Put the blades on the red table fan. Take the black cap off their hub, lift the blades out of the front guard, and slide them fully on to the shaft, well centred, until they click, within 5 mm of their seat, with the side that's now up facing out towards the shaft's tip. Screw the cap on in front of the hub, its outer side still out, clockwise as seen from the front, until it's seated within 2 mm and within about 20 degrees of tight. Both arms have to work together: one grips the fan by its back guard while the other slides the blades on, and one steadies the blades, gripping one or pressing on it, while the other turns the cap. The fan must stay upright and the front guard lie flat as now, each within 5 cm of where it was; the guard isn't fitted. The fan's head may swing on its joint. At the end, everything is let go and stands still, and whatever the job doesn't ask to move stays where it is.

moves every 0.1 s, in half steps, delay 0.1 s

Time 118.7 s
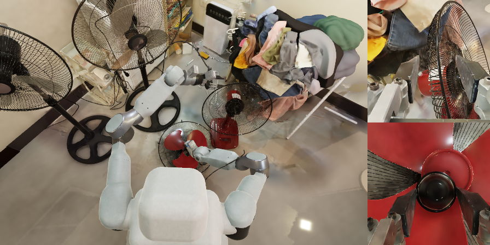C564 R510857366470588537578500563046e596737304 L556718416590538520512522403041e430705337

R533458471
R538480462498502499490
R541486463498504499490
R543488459
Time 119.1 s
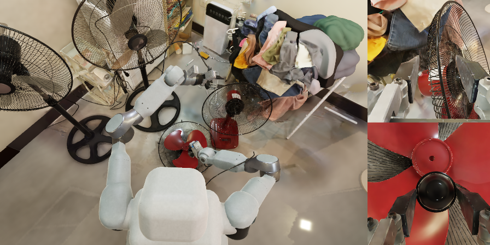C564 R518850361471588538579500561046e606731300 L556718416590538520512522403041e430705337

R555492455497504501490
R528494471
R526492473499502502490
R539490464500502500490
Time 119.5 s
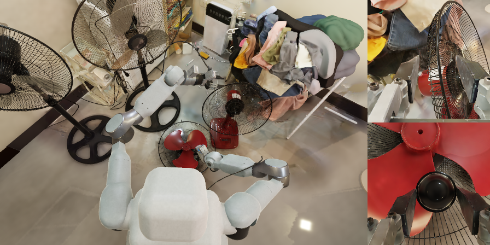C564 R527849354472588537581501559046e613727294 L556718416590538520512522403041e430705337

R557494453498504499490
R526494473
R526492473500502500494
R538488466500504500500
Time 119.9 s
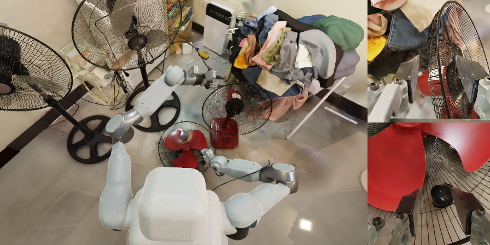C564 R536848347473589538582500557036e619723287 L556718416590538520512522403041e430705337

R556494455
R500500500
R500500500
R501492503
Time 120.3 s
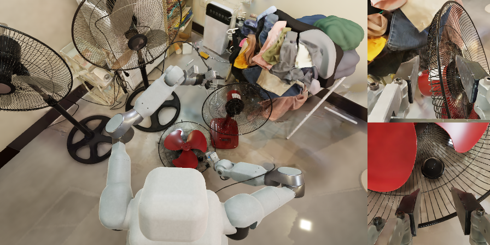C564 R542848343474589537583501556036e622720283 L556718416590538520512522403041e430705337

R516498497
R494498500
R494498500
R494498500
